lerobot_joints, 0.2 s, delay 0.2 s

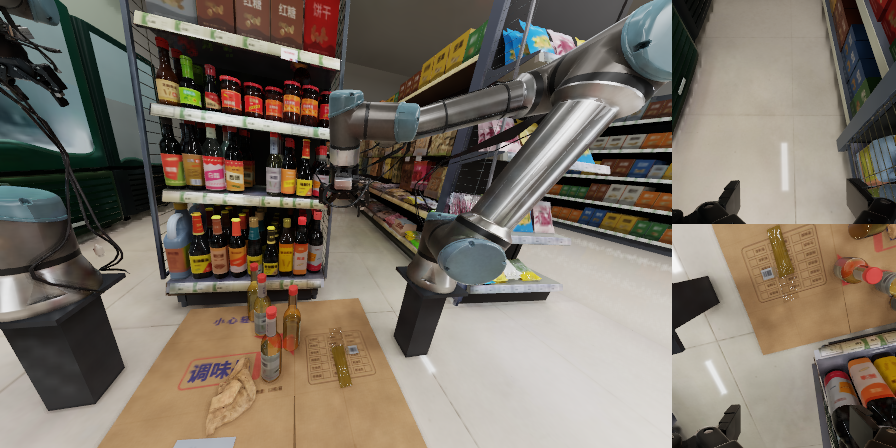R joints 157 -110 129 -107 -113 84, 97 -187 485, 34 -18 -92, 30 95 -8, 87. L joints 110 -114 107 -110 -99 -163, 369 713 717, 48 0 -88, 0 -100 0, 88. Camera -461 -25 641, 92 -23 -31, -21 -97 10
{"right_j1.pos": 156.8, "right_j2.pos": -110.5, "right_j3.pos": 129.3, "right_j4.pos": -106.7, "right_j5.pos": -112.8, "right_j6.pos": 83.7, "right_grip.pos": 100, "left_j1.pos": 109.9, "left_j2.pos": -114.3, "left_j3.pos": 106.5, "left_j4.pos": -109.6, "left_j5.pos": -99.4, "left_j6.pos": -162.6, "left_grip.pos": 100}

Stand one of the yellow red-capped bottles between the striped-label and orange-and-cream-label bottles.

{"right_j1.pos": 179.0, "right_j2.pos": -76.4, "right_j3.pos": 112.9, "right_j4.pos": -102.7, "right_j5.pos": -120.9, "right_j6.pos": 123.1, "right_grip.pos": 100, "left_j1.pos": 109.9, "left_j2.pos": -114.3, "left_j3.pos": 106.5, "left_j4.pos": -109.6, "left_j5.pos": -99.4, "left_j6.pos": -162.6, "left_grip.pos": 100}
